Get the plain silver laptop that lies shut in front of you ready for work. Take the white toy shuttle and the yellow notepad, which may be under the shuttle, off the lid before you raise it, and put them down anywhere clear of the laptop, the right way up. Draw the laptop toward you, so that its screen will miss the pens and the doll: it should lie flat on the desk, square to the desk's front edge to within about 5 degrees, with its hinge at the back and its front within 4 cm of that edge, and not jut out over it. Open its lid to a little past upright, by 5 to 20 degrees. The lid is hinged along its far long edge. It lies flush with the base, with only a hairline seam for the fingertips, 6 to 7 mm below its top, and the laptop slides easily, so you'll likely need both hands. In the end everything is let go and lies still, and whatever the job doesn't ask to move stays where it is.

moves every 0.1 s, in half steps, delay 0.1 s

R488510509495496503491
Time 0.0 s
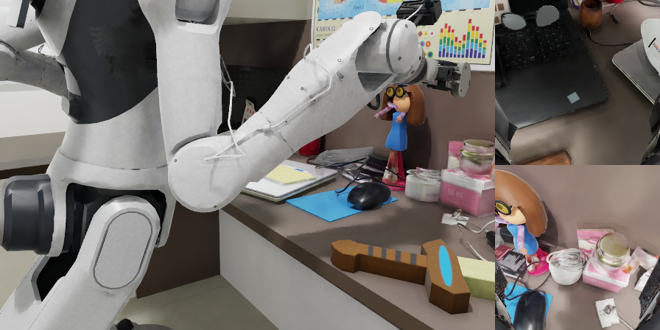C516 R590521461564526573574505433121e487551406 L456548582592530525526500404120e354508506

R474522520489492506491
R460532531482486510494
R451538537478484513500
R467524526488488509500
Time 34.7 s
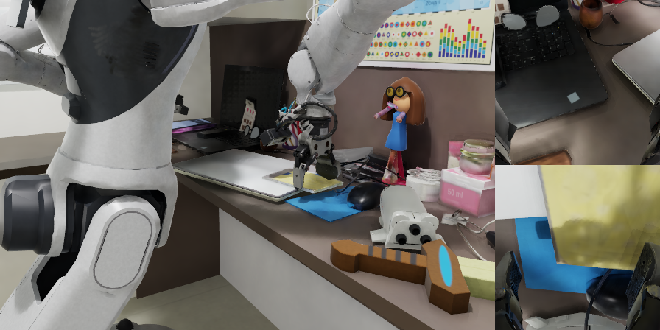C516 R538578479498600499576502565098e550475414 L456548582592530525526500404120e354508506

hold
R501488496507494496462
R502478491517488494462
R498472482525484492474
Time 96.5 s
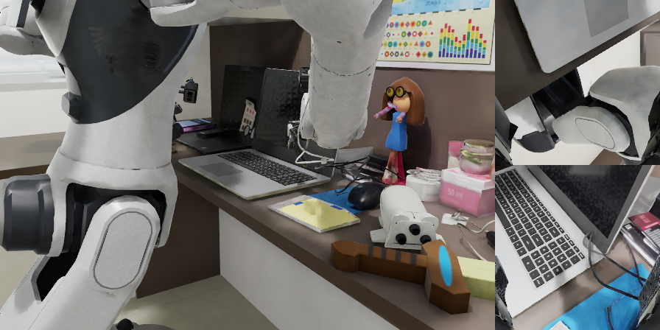C516 R541551489503529596600507495119e526485369 L456560556555568452521433429119e351494552

R504500499 L502498498
hold
hold
hold
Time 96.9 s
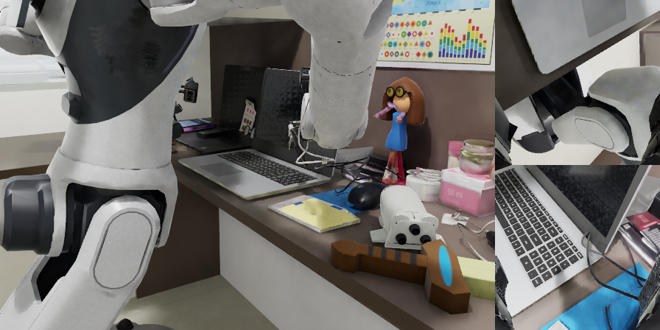C516 R541551489504529596600507494119e526485369 L456560555556568452521432429120e351494552

hold
hold
hold
hold
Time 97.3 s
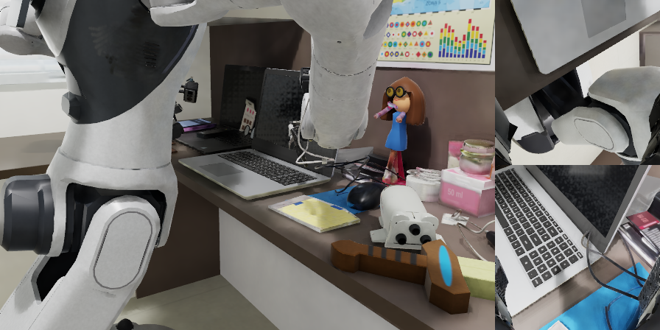C516 R541551489504529596600507494119e526485369 L456560555556568452521432429120e350494551

hold
hold
hold
hold
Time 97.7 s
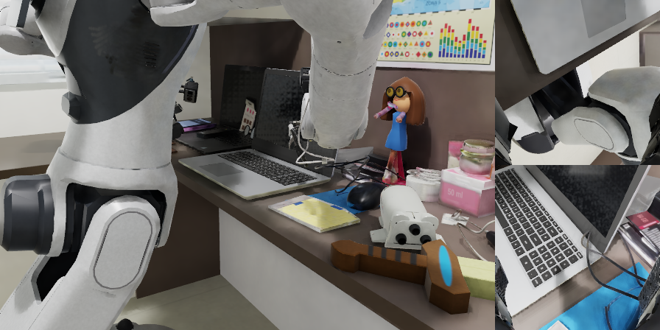C516 R541551489504529596600507494119e526485369 L456560555556568452521432429120e350494551

hold
hold
hold
hold
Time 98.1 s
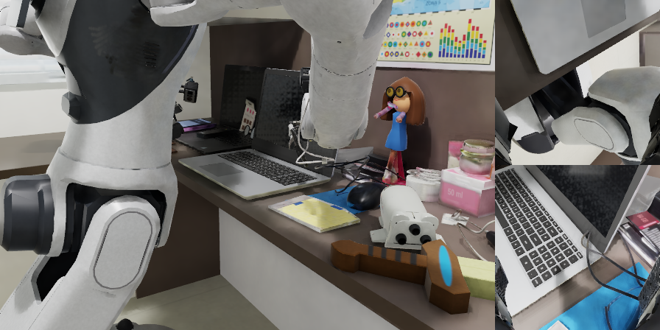C516 R541551489504529596600507494119e526485369 L456560555556568452521432429120e350494551

done
